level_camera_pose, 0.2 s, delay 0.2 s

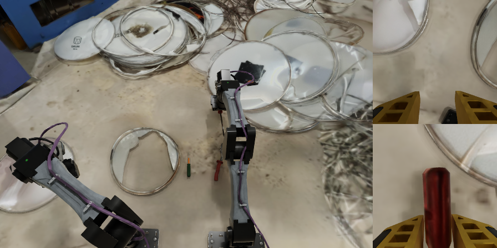R 170 873 691, 1 94 34, 100 -2 2, 25. L -388 721 284, -15 95 28, 91 2 42, 32. Camera 945, 1 83 56, 100 -1 0
R543718423501594534600498502025 L403680321485595528591502542032

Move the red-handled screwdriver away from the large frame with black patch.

R539711414494596526592496538000
